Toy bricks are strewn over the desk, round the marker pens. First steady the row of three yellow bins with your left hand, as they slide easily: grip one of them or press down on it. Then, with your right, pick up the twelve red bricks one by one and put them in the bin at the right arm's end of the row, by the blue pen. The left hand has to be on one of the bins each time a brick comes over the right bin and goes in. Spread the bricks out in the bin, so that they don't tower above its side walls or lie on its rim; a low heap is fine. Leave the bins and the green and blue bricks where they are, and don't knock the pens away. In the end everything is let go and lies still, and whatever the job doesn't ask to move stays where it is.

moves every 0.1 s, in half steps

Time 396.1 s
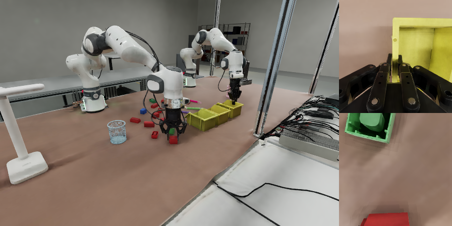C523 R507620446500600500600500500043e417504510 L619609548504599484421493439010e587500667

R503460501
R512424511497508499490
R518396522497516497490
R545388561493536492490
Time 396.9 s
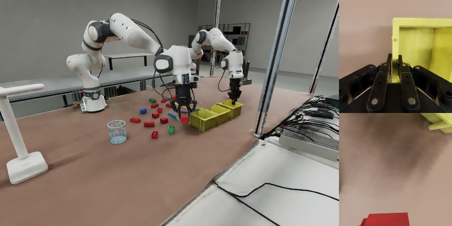C523 R525596464510599488594487469043e418491523 L619609548504599484421493439010e587501667

R615470629485568473490
R610484618486566471490
R609492608488562470490
R598500594489556472490
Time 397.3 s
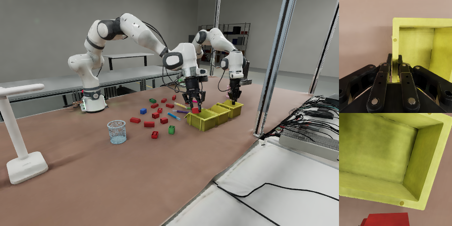C523 R542593484518596477577472442043e424489536 L619609548504599484421493439010e587501667

R592506584491550473490
R584512565493544477490
R580516552495538478490
R563514526495526485490
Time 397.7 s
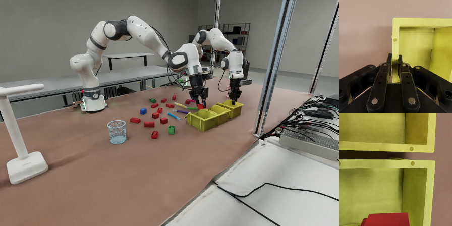C523 R551593497522593470560463429043e428491544 L619609548504599484421493439010e587501667

R548512505496514489490
R533508491498508492490
R525506486498506494490
R523504486499506496490
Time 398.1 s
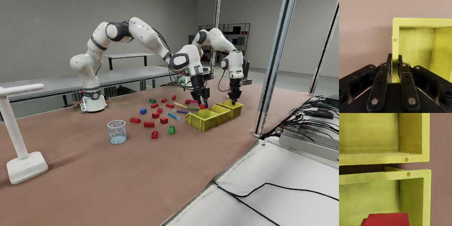C523 R553594498524592469557461428043e429492546 L619609548504599484421493439010e587501667

R522506491499504496490
R522506495
R516506497
R510504499
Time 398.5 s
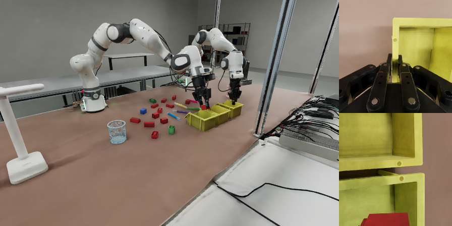C523 R556594497525591468555459427043e431494545 L619609548504599484421493439010e587501667

R504500499
hold
R496496501
R494496502
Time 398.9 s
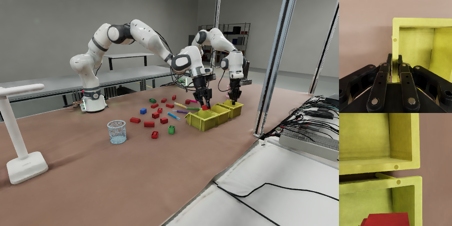C523 R557595496525591467555459427043e431495545 L619609548504599484421493439010e587501667

R494498502
R494498502
R494498502
R494498502
R494498502
R494498502
R504522499
R513546496
R522576491
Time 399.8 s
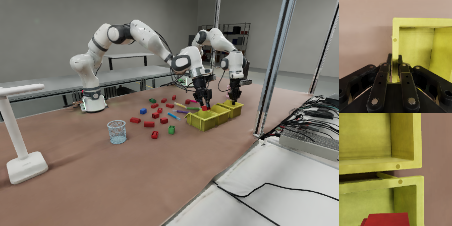C523 R556596496524592468555460427043e432497545 L619609548504599484421493439010e587501667

R533600485
R541606483
R544600481
R543582484
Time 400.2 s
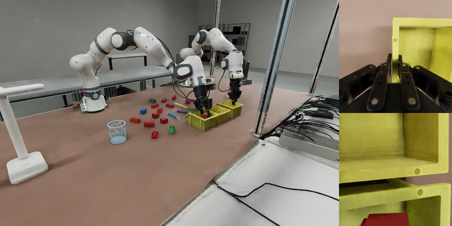C523 R558610495522592468556461427043e436505543 L619609548504599484421493439010e587501667

R540564487
R535540491
R529524493
R518512498498498494514
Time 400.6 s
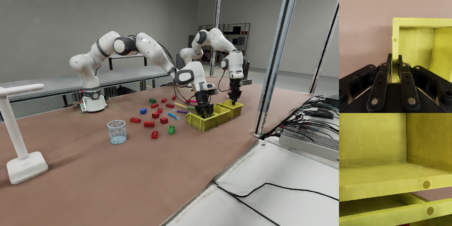C523 R560616494522592468556461427043e438512542 L619609548504599484421493439010e587501667

R509506501499498496509
R503500503499500496509
R499496504499500496505
R494472508
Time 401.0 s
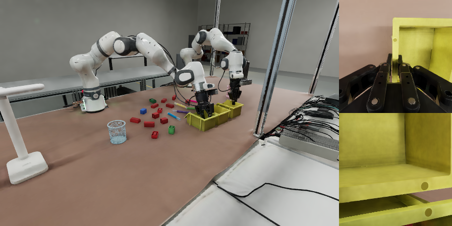C523 R560616494523592468556460427052e438511542 L619609548504599484421493439010e587501667

R489448510
R480410517
R469380523
R440378528500476513500
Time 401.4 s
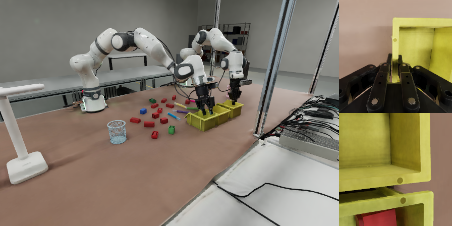C523 R560604494525591467555459428052e435504543 L619609548504599484421493439010e587501667

R411390531500454525500
R378430531501432535500
R357466526502420539500
R346498523505416541533
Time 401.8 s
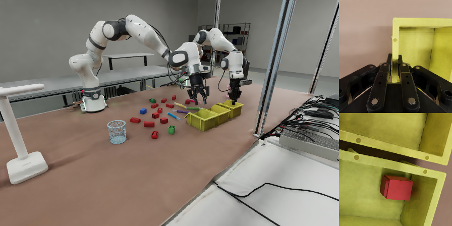C523 R547591498520594474580469449052e425489541 L619609548504599484421493439010e587501667

R341518522506414538533
R342524526509412535532
R345524527511412532519
R346522531514412529507
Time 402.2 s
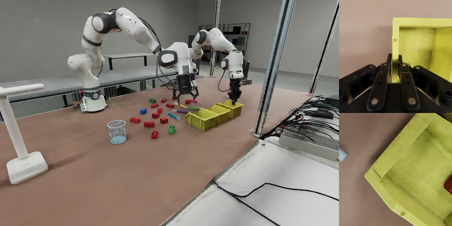C523 R526594499512598482598486489085e414479537 L619609548504599484421493439010e587501667

R349518532518414528500
R353516533518416524500
R357512532519416521500
R371510529520426517500
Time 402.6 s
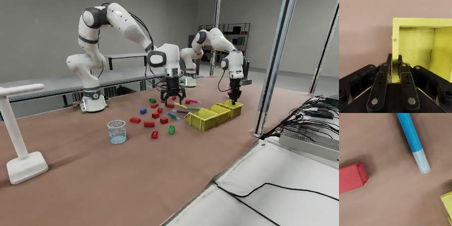C523 R507597501504600492595499532085e405472536 L619609548504599484421493439010e587501667

R385508527519436515500
R423504523515458508500
R456500519511476503500
R480498517510490499500
